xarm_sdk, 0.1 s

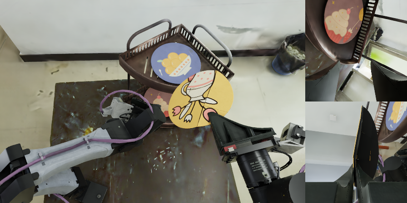R 220 -90 476, 84 53 -5, 7 -20 -98, 3. L 318 56 163, 77 8 -63, 63 -11 77, 50. Camera 8 -2 895, 43 9 -90, 33 -94 6
right.set_servo_cartesian([220.0, -89.9, 476.1, -92.7, -12.0, -57.1])
right.set_gripper_position(29)
left.set_servo_cartesian([317.8, 55.9, 163.1, 129.3, -7.8, 89.9])
left.set_gripper_position(490)

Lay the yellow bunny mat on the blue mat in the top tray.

right.set_servo_cartesian([261.0, -90.7, 487.0, -93.2, -8.7, -70.8])
right.set_gripper_position(0)
left.set_servo_cartesian([317.8, 56.0, 163.1, 129.3, -7.8, 89.9])
left.set_gripper_position(489)
